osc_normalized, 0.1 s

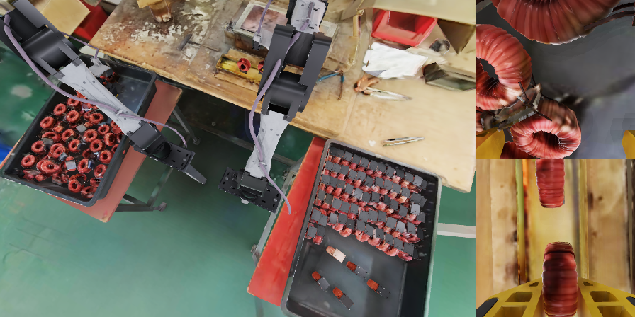R 412 -56 86, 0 43 -90, 100 2 1, 18. L 119 558 -48, -6 8 -100, 12 -99 -8, 83. Camera -77 -168 654, 23 12 -96, 41 -91 -1

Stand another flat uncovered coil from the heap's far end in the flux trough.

[-0.002, -0.001, -0.006, 0.000, 0.000, 0.000, 1.00, 0.000, -0.001, -0.002, 0.000, 0.000, 0.000, -0.76]
